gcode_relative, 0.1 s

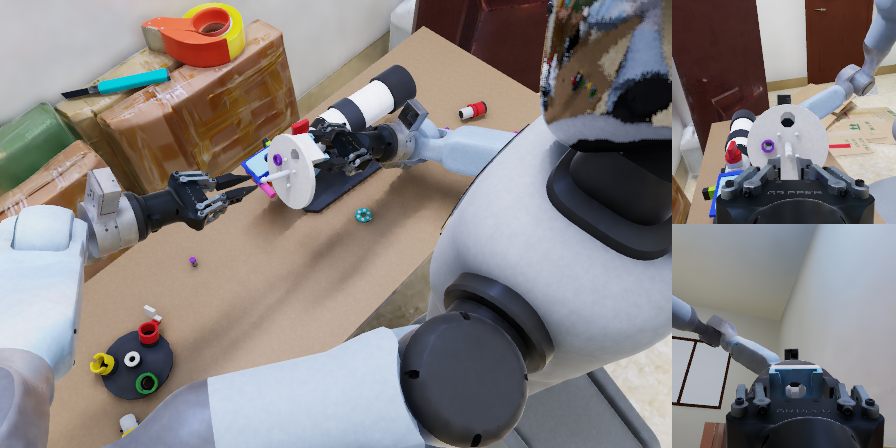R 392 -1 735, 14 85 51, 98 -20 6, 56. L 418 105 732, -17 -92 -34, -97 21 -9, 19. Camera -15 357 1415, 36 -37 -86, -72 -70 0

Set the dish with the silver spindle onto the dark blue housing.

T1 G91 G1 X0.1 Y-0.1 Z-0.5 A0.0 B0.0 C0.0 S15.4
T2 G91 G1 X-1.1 Y-1.8 Z-2.2 A-0.1 B0.1 C-0.2 S18.5
